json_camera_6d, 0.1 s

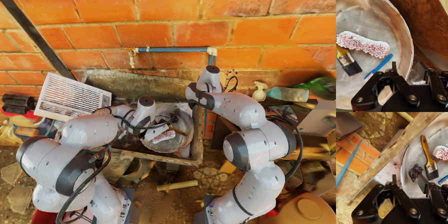R 171 -40 1193, -14 49 86, -81 45 -39, 50. L -128 141 1125, -9 56 82, -79 47 -40, 50. Camera 1187, 2 -53 -85
{"right": {"position": [0.171, -0.040, 1.193], "rotation": [0.577, 0.746, -0.334, -0.805, 0.449, -0.387], "gripper": 0.050}, "left": {"position": [-0.128, 0.141, 1.125], "rotation": [0.610, 0.685, -0.398, -0.787, 0.467, -0.403], "gripper": 0.050}}

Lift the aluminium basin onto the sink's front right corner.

{"right": {"position": [0.144, -0.053, 1.225], "rotation": [0.644, 0.681, -0.348, -0.755, 0.490, -0.436], "gripper": 0.050}, "left": {"position": [-0.135, 0.160, 1.119], "rotation": [0.705, 0.609, -0.362, -0.702, 0.532, -0.473], "gripper": 0.050}}
